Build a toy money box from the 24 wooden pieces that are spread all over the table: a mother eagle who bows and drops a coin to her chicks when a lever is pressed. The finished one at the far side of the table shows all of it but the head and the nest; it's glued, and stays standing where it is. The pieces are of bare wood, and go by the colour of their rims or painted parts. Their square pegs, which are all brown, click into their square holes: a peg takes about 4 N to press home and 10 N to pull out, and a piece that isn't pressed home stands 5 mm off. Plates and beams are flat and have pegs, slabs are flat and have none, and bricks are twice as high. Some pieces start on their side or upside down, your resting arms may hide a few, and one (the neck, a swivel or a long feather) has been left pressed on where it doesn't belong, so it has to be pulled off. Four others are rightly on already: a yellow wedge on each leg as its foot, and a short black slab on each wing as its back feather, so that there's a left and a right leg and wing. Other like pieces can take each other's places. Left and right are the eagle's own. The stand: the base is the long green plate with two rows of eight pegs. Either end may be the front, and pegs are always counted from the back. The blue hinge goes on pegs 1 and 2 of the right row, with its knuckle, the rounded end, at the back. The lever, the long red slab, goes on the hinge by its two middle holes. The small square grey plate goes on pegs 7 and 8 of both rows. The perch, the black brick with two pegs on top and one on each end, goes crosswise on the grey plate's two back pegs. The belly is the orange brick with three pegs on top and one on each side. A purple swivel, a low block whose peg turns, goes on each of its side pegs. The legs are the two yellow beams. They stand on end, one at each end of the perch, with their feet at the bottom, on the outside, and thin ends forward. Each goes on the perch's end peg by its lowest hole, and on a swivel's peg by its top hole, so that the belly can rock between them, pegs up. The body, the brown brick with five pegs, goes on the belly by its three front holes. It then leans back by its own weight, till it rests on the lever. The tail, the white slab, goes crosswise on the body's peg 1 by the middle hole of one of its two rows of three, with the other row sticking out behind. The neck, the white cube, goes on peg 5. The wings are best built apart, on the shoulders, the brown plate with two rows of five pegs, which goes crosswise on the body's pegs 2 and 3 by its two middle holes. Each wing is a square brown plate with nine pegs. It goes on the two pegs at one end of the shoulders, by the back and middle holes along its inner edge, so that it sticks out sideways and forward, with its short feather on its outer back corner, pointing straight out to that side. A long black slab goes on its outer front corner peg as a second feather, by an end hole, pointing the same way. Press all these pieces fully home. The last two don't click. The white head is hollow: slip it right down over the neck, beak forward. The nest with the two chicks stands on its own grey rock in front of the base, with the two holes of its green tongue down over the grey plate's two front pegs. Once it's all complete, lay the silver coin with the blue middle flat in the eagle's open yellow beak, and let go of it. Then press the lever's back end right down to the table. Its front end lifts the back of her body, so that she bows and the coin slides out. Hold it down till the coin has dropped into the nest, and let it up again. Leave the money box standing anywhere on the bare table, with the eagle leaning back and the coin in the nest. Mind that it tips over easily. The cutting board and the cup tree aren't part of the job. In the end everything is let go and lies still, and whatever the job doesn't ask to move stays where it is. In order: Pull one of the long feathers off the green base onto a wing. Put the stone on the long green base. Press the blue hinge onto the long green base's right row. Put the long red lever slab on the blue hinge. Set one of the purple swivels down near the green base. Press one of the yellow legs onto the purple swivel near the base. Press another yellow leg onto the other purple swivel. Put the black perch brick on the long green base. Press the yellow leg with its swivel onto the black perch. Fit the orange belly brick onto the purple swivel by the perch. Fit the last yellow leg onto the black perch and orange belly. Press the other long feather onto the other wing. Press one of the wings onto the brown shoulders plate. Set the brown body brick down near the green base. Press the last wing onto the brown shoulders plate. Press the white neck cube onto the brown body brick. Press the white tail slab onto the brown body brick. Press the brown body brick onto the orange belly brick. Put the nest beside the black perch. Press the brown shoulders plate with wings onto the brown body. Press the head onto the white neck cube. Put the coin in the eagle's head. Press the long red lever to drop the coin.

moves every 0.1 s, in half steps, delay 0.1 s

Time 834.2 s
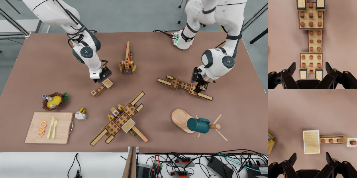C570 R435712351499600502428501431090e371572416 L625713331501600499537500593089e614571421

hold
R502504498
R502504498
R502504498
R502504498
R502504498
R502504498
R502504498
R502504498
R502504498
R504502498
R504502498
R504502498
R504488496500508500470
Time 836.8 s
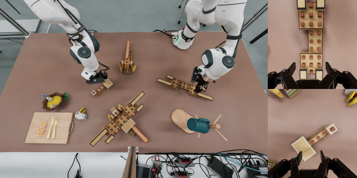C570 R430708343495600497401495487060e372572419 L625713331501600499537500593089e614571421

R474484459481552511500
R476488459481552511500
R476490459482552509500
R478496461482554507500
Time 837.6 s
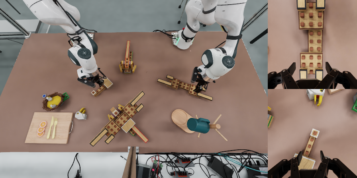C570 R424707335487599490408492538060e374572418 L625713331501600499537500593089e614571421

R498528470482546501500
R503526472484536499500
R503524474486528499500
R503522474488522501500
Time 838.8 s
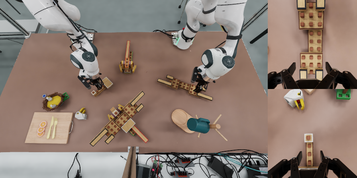C570 R421714332482597485430498571060e376575413 L625713331501600499537500593089e614571421

R507504482494500502500
R507504484
R507504490
R504504494
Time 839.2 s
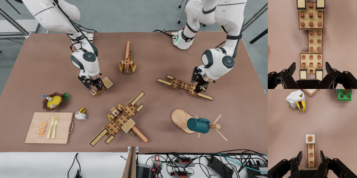C570 R421714330481597483430499571060e376576413 L625713331501600499537500593089e614571421

hold
hold
hold
R498496502
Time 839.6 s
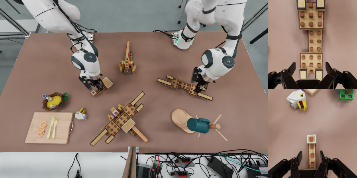C570 R422715329481597482430499571060e376576411 L625713331501600499537500593089e614571421

R498496502
R498496502
R498496502
R498496502
R498496502
R498496502
R498496502
R498496502
R498496502
R498496502
R498496502
R498496502
R492522498
R488540493
R488546493
R492560496
R496564500
R500564498
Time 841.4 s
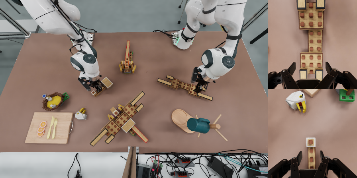C570 R419718328481596481429500571060e376577410 L625713331501600499537500593089e614571421

R502556498
R502548494
R504542492
R505538490
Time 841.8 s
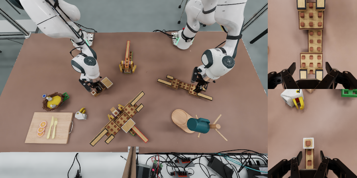C570 R418723328481596482429499571060e376580407 L625713331501600499537500593089e614571421

R507536488
R507538488
R507540488
R507536490
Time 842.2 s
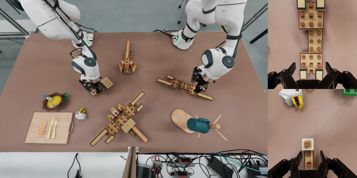C570 R417726328481596482429499571060e377581405 L625713331501600499537500593089e614571421

R509532490
R509526490
R511522491
R508522492
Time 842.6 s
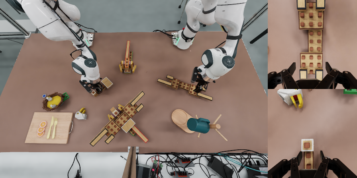C570 R417727327481596482429499571060e377582404 L625713331501600499537500593089e614571421

R508522492
R508522494
R506516494
R504510496
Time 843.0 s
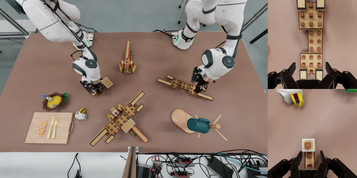C570 R418729327481596482429499571060e377583403 L625713331501600499537500593089e614571421

hold
R498496500
R498492502
R498492502
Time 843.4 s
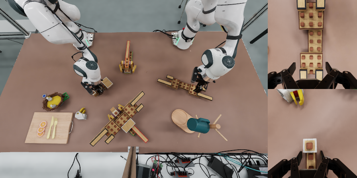C570 R419731326481597482430499571060e377584401 L625713331501600499537500593089e614571421

R498494504
R498494504
R498494504
R498494504
R498494504
R498494504
R498494504
R496494504
R496494504
R496496504
R496498506
R496500508
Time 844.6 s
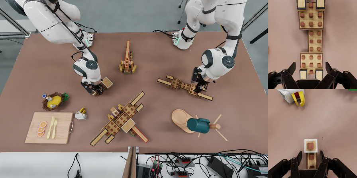C570 R419730326481597482430500571060e377584402 L625713331501600499537500593089e614571421

R496500506
R498500504
hold
hold
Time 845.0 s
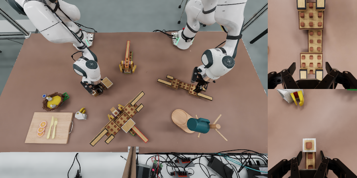C570 R418730327481597482429499571060e377584402 L625713331501600499537500593089e614571421

hold
hold
R500502500500502500460
R500502500500502500460
R500500500500502500460
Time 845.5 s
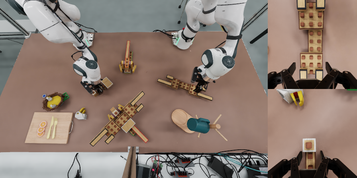C570 R418730327481597482430499571051e377584402 L625713331501600499537500593089e614571421

R500502500500500500460
R500502500500500500468
R500502500500500500468
R500502500500500500468
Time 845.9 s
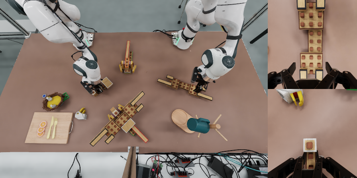C570 R418730327481597482430500571032e377583402 L625713331501600499537500593089e614571421

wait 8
R500496500
R500490500
R500476500
R500462500
R504438502
R510416509502496500490
R527392527504488498490
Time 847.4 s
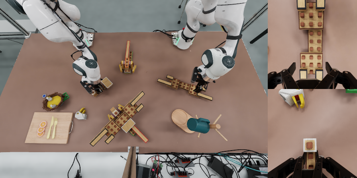C570 R419727326481596481430500571032e377582404 L625713331501600499537500593089e614571421

R540374542504480498490
R555366559504474498490
R564366569504472498490
R578378580506470500490
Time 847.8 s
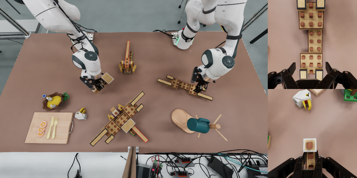C570 R426712330483596479424501565032e377575414 L625713331501600499537500593089e614571421

R586390587506468500490
R584418580504470500490
R580440574504474498490
R575456568504476498490
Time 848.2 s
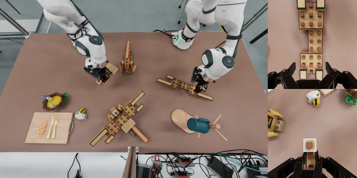C570 R439697341486596477416500554032e378569426 L625713331501600499537500593089e614571421

R554472549506482498490
R556476547506482498490
R564476549506482498490
R575474558506480498490
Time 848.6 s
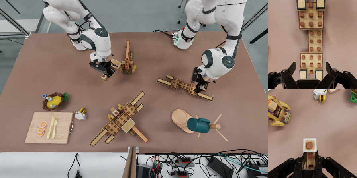C570 R448695349487596476412500547032e380568431 L625713331501600499537500593089e614571421

R564474549506484498490
R568470550504484498490
R572466548504484498490
R583462552504482498490
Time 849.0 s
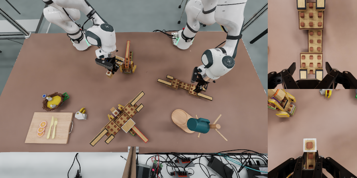C570 R456694356489596476408500539032e381567432 L625713331501600499537500593089e614571421

R570464540504484498490
R574460542504484498490
R576458544504484496490
R586456550504482496490
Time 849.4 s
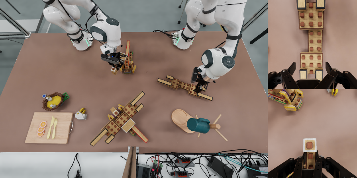C570 R465692363491596475405499532032e383567434 L625713331501600499537500593089e614571421

R572460540504486498490
R574458542506484498490
R578456544506484498490
R588454551506482498490
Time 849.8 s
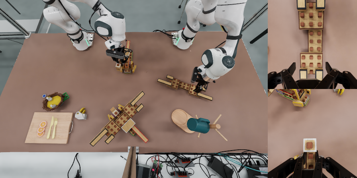C570 R473688370493596473403500525032e384567435 L625713331501600499537500593089e614571421

R576460540506484498490
R576466540508484498490
R574474536508484498490
R572478534508484498490
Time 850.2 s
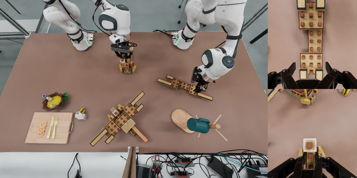C570 R481684377494596471402500519032e386567437 L625713331501600499537500593089e614571421

R572482532508484498490
R565486525508486498490
R557496515508488498490
R550504507508488498490
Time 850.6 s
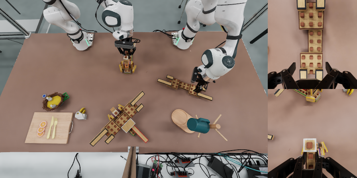C570 R487682382496596471401500515032e387568437 L625713331501600499537500593089e614571421

R544510502508490500490
R544512502506490500490
R544512504506492498490e524518467
R544510504506492498490e524518471
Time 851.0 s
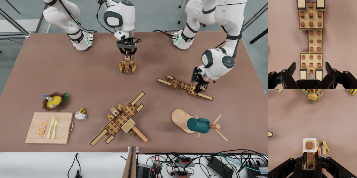C570 R488683383496596472401499512032e388568435 L625713331501600499537500593089e614571421

R542508502506494498490
R540502498504494496490
R538500496504496496490
R536496492504496496490
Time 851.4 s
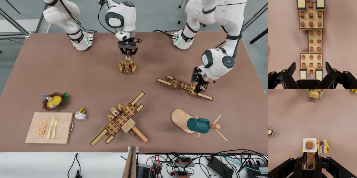C570 R490686385495596472401498510032e389569434 L625713331501600499537500593089e614571421

R536496492504496496490
R536496492504496496490
R534496494504496496490
R532498494504498496490
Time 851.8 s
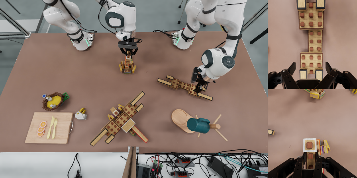C570 R491685385496596472400499510032e390570434 L625713331501600499537500593089e614571421

R522500495
R512500497
hold
R496496500
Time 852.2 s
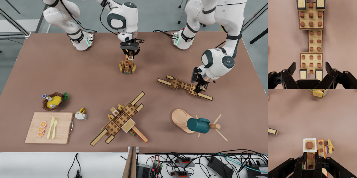C570 R495686384498597474400501509032e391571431 L625713331501600499537500593089e614571421

R492494502
R492494502
R492494502
R494494502
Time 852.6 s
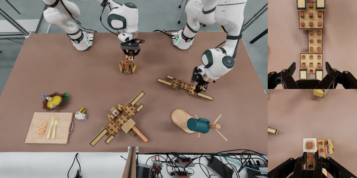C570 R495686384498597475400500509032e391571430 L625713331501600499537500593089e614571421

R494494500
R494494500
R494494500
R494494500
R494494500
R494496500
R496498502
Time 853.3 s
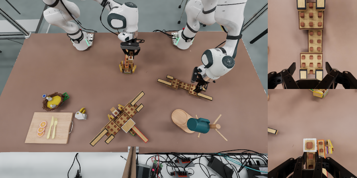C570 R495685384498597474400500509032e391571431 L625713331501600499537500593089e614571421

R496502502
R496504504
R496504504
R496504504
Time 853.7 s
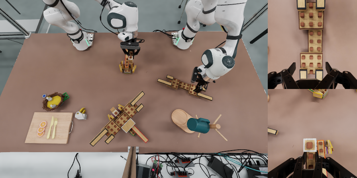C570 R495685384498596474400500509032e391571431 L625713331501600499537500593089e614571421

R498502502
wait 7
R486512503500498500490
R470522504
R472520505
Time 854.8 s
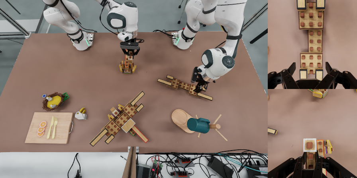C570 R494686384497596474400499508032e391571431 L625713331501600499537500593089e614571421

R466520502500496500490
R466518502
R468516502
R470514502498498500490
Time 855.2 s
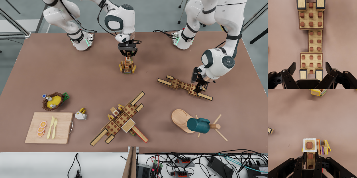C570 R489689385497596474400499507032e389570433 L625713331501600499537500593089e614571421

R476510503
R482508503
R488508501
R494510500
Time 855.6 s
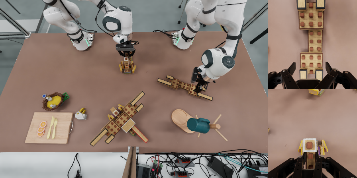C570 R485692385497596473400499506032e388569435 L625713331501600499537500593089e614571421

R498512498
R502512496
R504510494
R506506494
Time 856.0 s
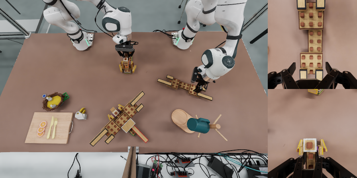C570 R484693386497596473400499506032e388569435 L625713331501600499537500593089e614571421

R506506494
R508504494
R508504494
R508504494
R506504494
R506504496
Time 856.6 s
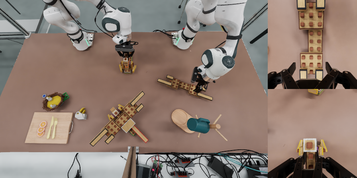C570 R484693385497596473400499506032e388569435 L625713331501600499537500593089e614571421

R506506498
R506506500
R506506502
R506506502
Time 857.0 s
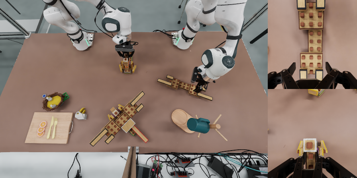C570 R484693385498596472400499506032e388569435 L625713331501600499537500593089e614571421

R506506502
R506504502
R506502502
R504500500
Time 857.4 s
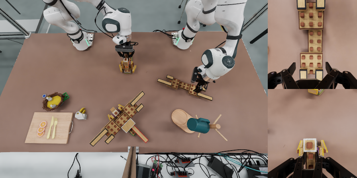C570 R484694385498596473400499506032e388569434 L625713331501600499537500593089e614571421

R504496498
R504496498
R504496498
R502498498
hold
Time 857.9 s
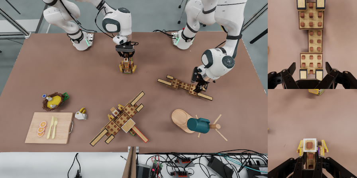C570 R485694385498596473400500506032e388569434 L625713331501600499537500593089e614571421

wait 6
R498500500
R498504500
R498506500
R498508500
R498506500
hold
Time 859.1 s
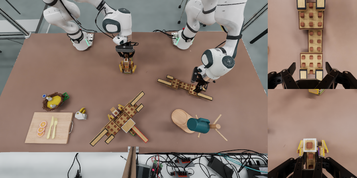C570 R485695385498596473400499506032e389569433 L625713331501600499537500593089e614571421

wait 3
R500500500
R500502500
R500504500
R500506500
